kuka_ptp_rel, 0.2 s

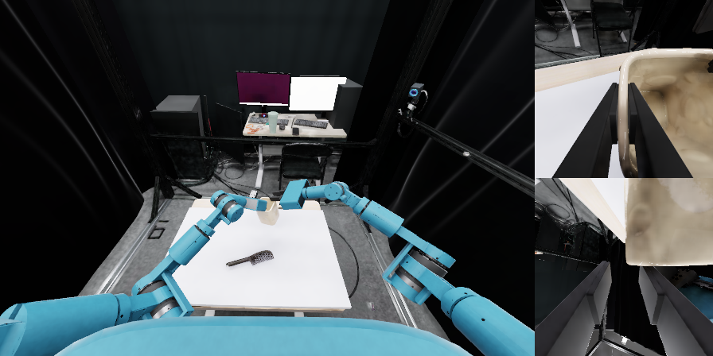R joints 151 -87 32 58 77 -39 -37, 670 -28 258, 39 79 -47, -91 40 -8, 28. L joints -117 -108 130 -81 3 67 -24, 664 40 211, 59 -40 -70, -41 -90 18, 6. Torso joints 173. Base. Camera 57 -1 834, 79 0 -61, 1 -100 0

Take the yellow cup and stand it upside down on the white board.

R: PTP_REL {A1 0.01, A2 -0.89, A3 -0.31, A4 -1.20, A5 -0.36, A6 0.78, A7 0.15}
R: GRIP(24.6)
L: GRIP(0.0)
